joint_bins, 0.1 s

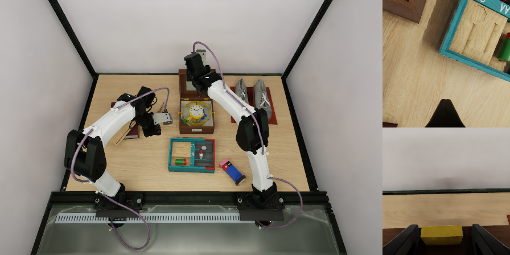R joints 33 126 120 -30 29 20, 546 -38 258, 86 -1 -51, -1 -100 -1, 49. L joints -21 93 73 -63 20 46, 270 139 139, -1 -35 -94, -93 -34 14, 0. Camera -179 -1 961, 50 -1 -86, 0 -100 1

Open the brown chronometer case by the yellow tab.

130 121 121 128 130 130 138 128 128 128 128 128 128 0
